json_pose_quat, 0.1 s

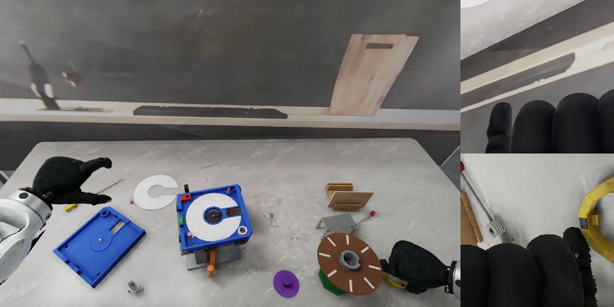R 356 -462 20, 9 -10 -99, -72 -70 0, 55, tips -20 -109 192, 7 -173 195, 2 -129 114, 45 -151 89, 21 -128 75. L 474 315 225, 38 -36 -85, 92 17 34, 69, tips -52 114 210, -45 193 197, -16 130 115, -2 131 104, 11 127 97. Camera 86 -10 711, 72 0 -70, 1 -100 1
{"right": {"position": [0.356, -0.462, 0.020], "rotation": [0.027, 0.919, -0.390, 0.059], "gripper": 0.055, "thumb": [-0.020, -0.109, 0.192], "index": [0.007, -0.173, 0.195], "middle": [0.002, -0.129, 0.114], "ring": [0.045, -0.151, 0.089], "little": [0.021, -0.128, 0.075]}, "left": {"position": [0.474, 0.315, 0.225], "rotation": [0.272, 0.644, 0.715, -0.005], "gripper": 0.069, "thumb": [-0.052, 0.114, 0.210], "index": [-0.045, 0.193, 0.197], "middle": [-0.016, 0.130, 0.115], "ring": [-0.002, 0.131, 0.104], "little": [0.011, 0.127, 0.097]}}

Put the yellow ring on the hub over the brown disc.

{"right": {"position": [0.356, -0.464, 0.039], "rotation": [0.028, 0.919, -0.389, 0.060], "gripper": 0.044, "index": [0.007, -0.173, 0.196]}, "left": {"position": [0.475, 0.315, 0.225], "rotation": [0.273, 0.643, 0.715, -0.005], "gripper": 0.070, "thumb": [-0.051, 0.114, 0.210]}}
